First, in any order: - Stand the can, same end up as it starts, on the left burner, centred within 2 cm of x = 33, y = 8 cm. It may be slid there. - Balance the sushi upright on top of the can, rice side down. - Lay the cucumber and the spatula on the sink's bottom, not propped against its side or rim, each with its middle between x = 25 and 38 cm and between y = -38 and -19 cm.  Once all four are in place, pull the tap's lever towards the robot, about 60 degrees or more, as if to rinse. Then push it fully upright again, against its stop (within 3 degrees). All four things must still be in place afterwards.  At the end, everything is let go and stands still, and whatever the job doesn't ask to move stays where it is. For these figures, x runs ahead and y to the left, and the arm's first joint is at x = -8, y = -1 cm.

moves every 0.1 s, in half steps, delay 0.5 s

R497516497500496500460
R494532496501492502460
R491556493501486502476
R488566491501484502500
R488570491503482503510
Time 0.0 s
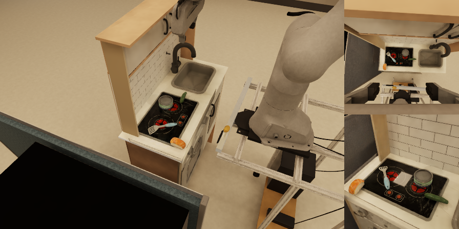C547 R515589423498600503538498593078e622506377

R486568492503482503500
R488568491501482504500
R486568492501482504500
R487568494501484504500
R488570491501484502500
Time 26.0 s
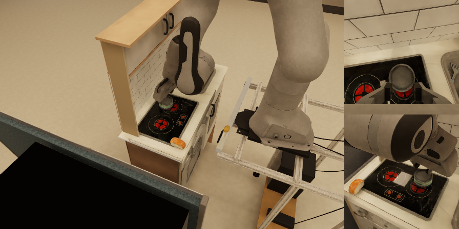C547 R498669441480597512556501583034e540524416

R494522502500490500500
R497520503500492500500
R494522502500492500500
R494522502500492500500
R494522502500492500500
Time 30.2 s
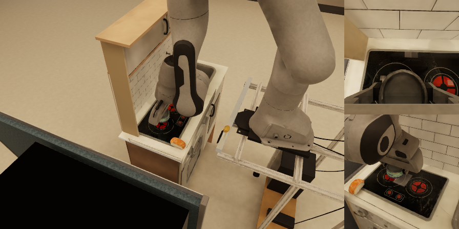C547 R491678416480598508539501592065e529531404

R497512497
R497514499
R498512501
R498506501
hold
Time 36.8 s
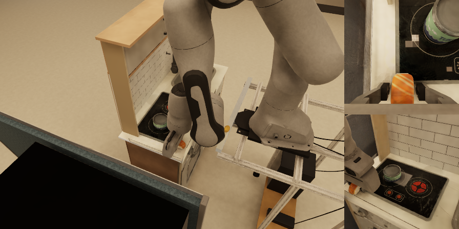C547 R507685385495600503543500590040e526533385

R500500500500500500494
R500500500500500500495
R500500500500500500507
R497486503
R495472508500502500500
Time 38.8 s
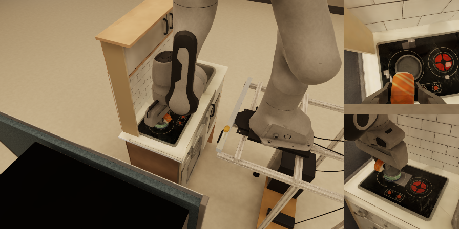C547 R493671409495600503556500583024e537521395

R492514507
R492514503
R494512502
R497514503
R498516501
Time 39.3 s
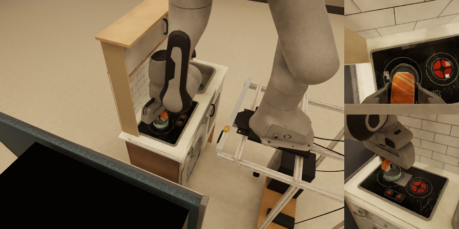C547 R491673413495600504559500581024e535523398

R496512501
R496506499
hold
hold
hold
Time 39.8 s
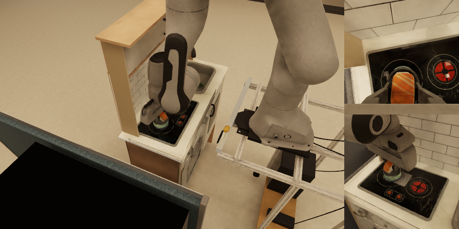C547 R490676413495600504559500581024e533525399

R499500498500500500540
R500500500500500500540
R500500500500500500540
R500500500500500500521
R500500500500500500509
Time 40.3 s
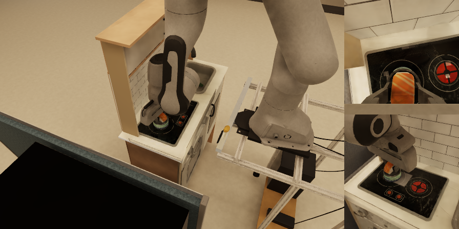C547 R490676413495600504558500581024e532527399

hold
hold
hold
R504484501
R508470499500502500500
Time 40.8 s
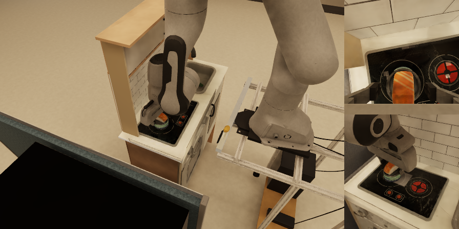C547 R490676413495600504558500581075e533526399

R522448503502504499500
R532440505502506499500
R541440506503506501500
R542444510503506501500
R544448516503508501500
R544450516501508502500
R547452523499508503500
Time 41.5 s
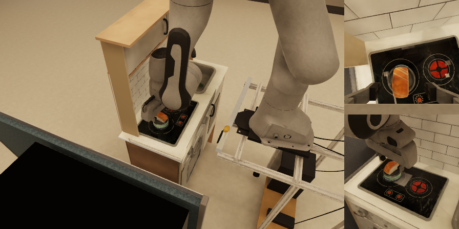C547 R493668414495600504560500580075e539520397

R549456529499508503500
R549462535497510503500
R547466536495510504500
R547472542493510505500
R546474543494510507500
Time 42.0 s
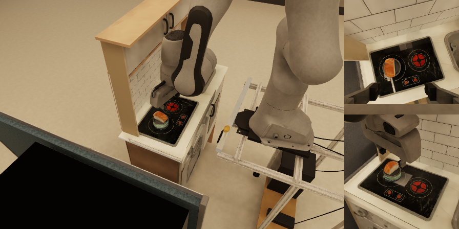C547 R503655418492600506566501575075e555509395

R544480544492510507500
R544484544491510510500
R541486547490510512500
R537488550490510512500
R536494553488510513500
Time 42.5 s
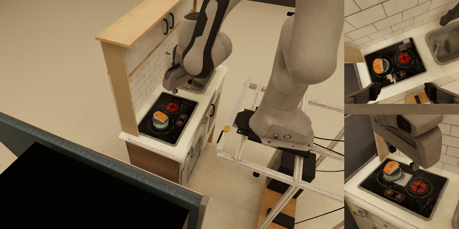C547 R515646429489599503573506568075e569503398

R536498557488510515500
R534502558488512519500
R533506556487512517500
R532512559485512518500
R531512561485512518500
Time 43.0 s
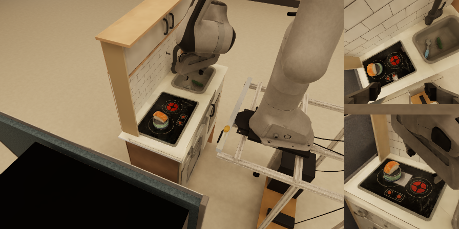C547 R526643442479598496578519560075e576501400

R526514561486512520500
R526516559486512520500
R524520559486514520500
R525522561485514518500
R522522560483514519500
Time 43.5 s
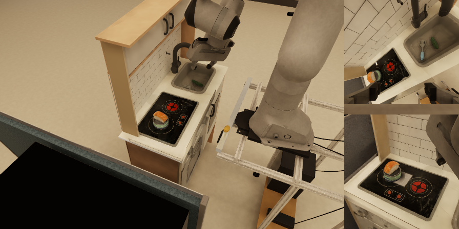C547 R535644457462592488580539547075e577502407

R518522561483514517500
R519522563485512516500
R518524561485512516500
R516524560483514517500
R518526561482514515500
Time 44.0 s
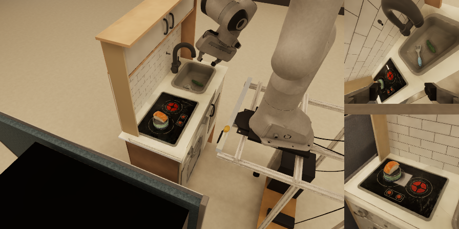C547 R541649472445582483576557530075e572508420

R516524562482514515500
R514524563482514515500
R509516537488508509500
R507516531490506508500
R504512528489508506500
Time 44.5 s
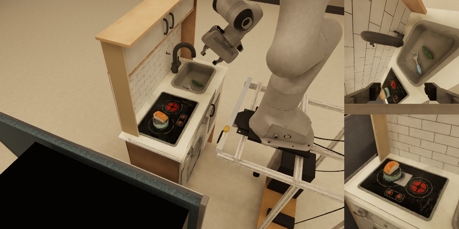C547 R546654488431570480569571511075e568517435

R509514535490508508500
R512514527491506505500
R503508520491504505500
R503508520493504505500
R506510517493504505500
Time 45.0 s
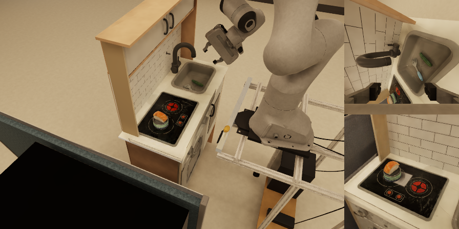C547 R548658499423560480562578496075e568527446

R505506509
R501502508496502501500
R502504510496502501500
R505508513494502502500
R507508512492502503500
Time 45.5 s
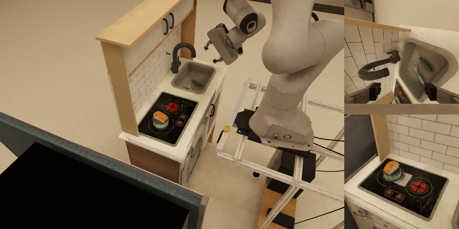C547 R550661505419555480558581489075e570532452

R503504508
hold
hold
hold
hold
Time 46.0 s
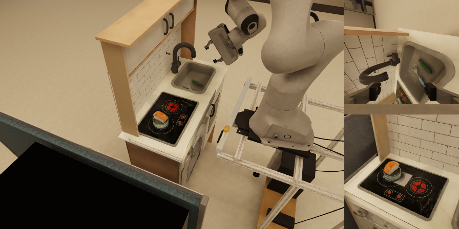C547 R551662508417553480556582485075e571535454

hold
hold
R485502505501504502500
R470502511503506501500
R452506515503508501500
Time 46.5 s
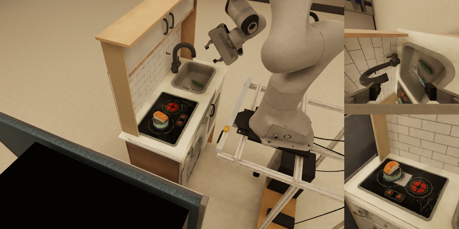C547 R551662508417552480556582484075e571536455

R446506515501508502500
R443508514501508502500
R445510514501508502500
R445512512501508502500
R445512512499506503500
R447518511498506501500
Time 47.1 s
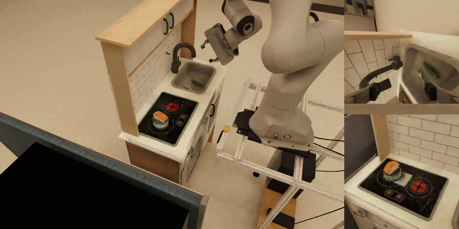C547 R542663511416551484553583482075e569537455

R447518513496506501500
R448522510495506504500
R452524509493504505500
R472518506495504504500
R476516504492504503500
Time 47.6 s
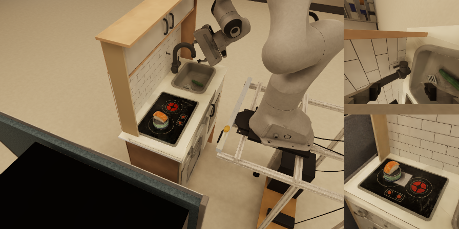C547 R528665513414550489551584479075e565540455

R479514501489506504500
R474518499488504507500
R480518497488504507500
R489512498489504504500
R490508497489502504500
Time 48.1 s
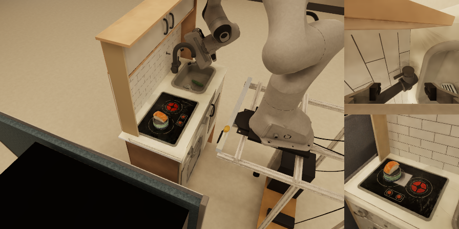C547 R519670515412547490547583472075e562545457

R492506496492500503500
R492508496492500503500
R494508496488502502500
R494506496491502503500
R497508497494500502500
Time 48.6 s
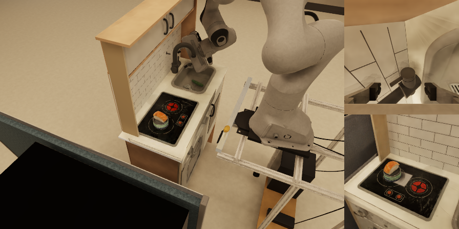C547 R514673514410542487543581461075e561549459

R497504497492502503500
R495504498
hold
hold
hold
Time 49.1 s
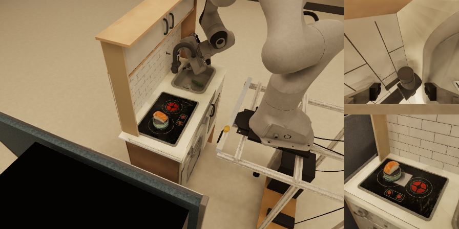C547 R513675513409539486541579455075e561552460

hold
R506508498501498497500
R512514498504498494500
R518516498505496492500
R518510496504496492500
R517508494504498492500
R517508494504498492500
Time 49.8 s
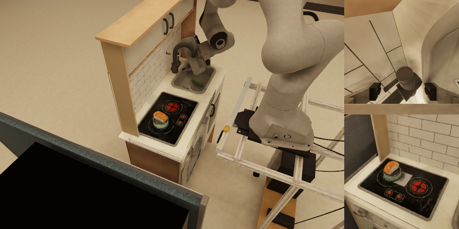C547 R513676512409538485541578453075e562552460

R515508495504498492500
R515508495504496492500
R509506497
R509502497
R508502497501498496500
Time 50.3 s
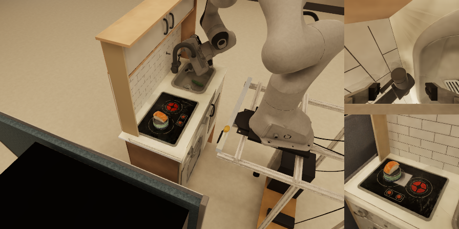C547 R516678512411543485545578457077e562552460

R508502497
hold
hold
hold
hold
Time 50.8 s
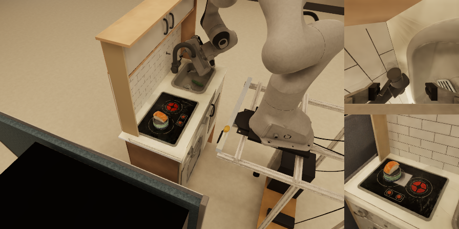C547 R519679512413546484549577459078e561552460

hold
hold
hold
R500500500502502499495
R498498501503502501495
R497498503503502501494
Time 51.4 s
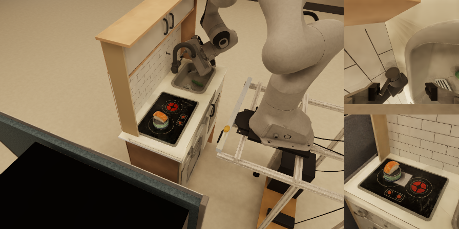C547 R519679511414547483550577459078e561551459

R497500503501500502494
R496500506501500502494
R496500506501500502494
R499502503500500500494
R499500503500502500494
R499500503500502500494
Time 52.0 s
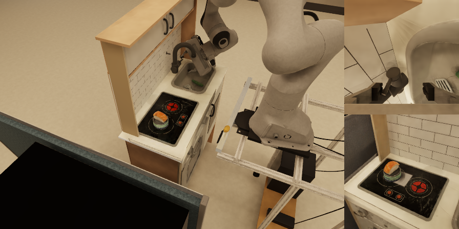C547 R519678512413547484549577460065e561551459

R498500501500500500494
R500500500500500500494
R500500500500500500494
R500500500500500500494
R500500500500500500494
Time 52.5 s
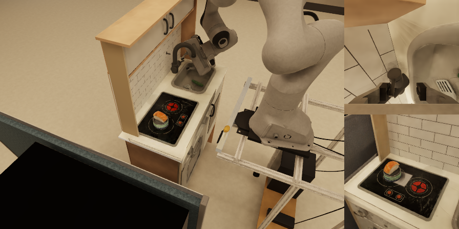C547 R519678512413547485549577459051e561551459

hold
R500500500500500500494
R500500500500500500495
hold
hold
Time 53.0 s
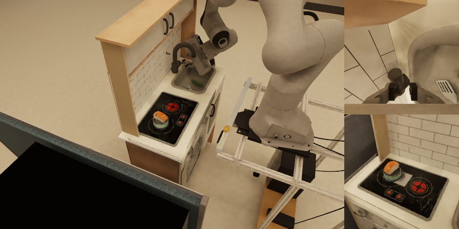C547 R518678512413547485549577459032e561551459

hold
R498494505504502505500
R496488508510506509500
R493478511511508513500
R495472508511506513500
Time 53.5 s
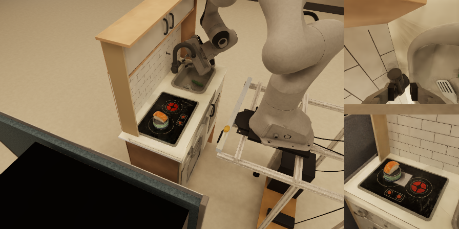C547 R518678512413547485549577459024e561551459

R488468509510500511500
R486470507510496509500
R480474509509496507500
R476478511509498507500
R476486511507500506500
R478490510507502506500
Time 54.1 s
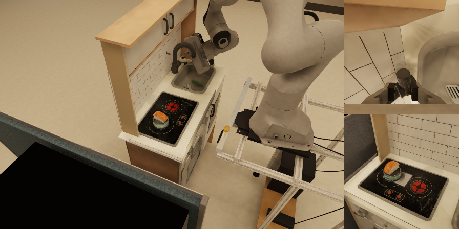C547 R517674515409540492540585465024e563549459

R483496506
R485498505
R492500503
R495500504
R506498500
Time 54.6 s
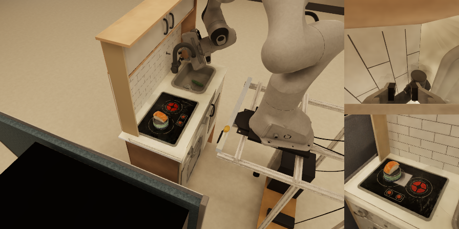C547 R512669517407536492536589472024e563548459

R520496497502498499500
R519496495
R520492497
R514492497502498499500
R516490498
R516490498
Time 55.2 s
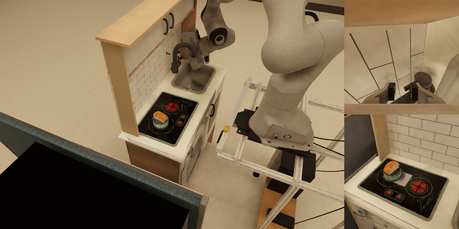C547 R512669517407536493536589474024e563548459

R516492496502498499500
R514494497
R515492499501498497500
R510492498
R506496498
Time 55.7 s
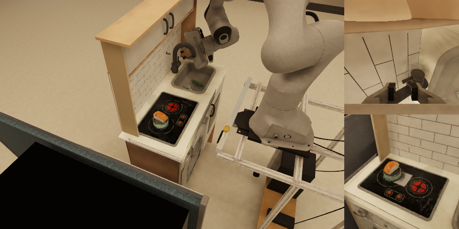C547 R516667517407536492537590475024e565546459

hold
hold
hold
R512494498502500499540
R526490497503498497540
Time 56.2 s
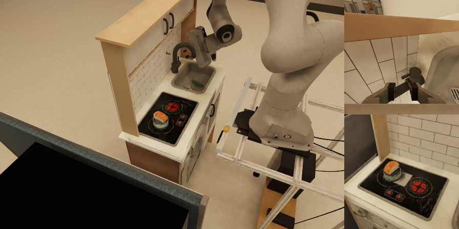C547 R519666516408537492538589476024e566545458

R549484493504496494540
R557482492504494494519
R562484488503496497508
R559486487501496497500
R535492490
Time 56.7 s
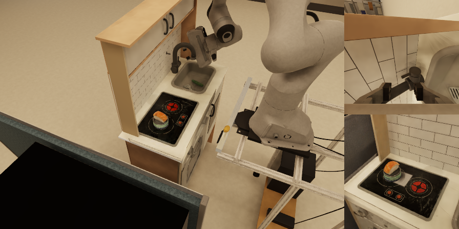C547 R521665516408539491539589478059e567543458

R529492492501496497500
R529494492
R533494492501498497500
R528492494
R519496493501498497500
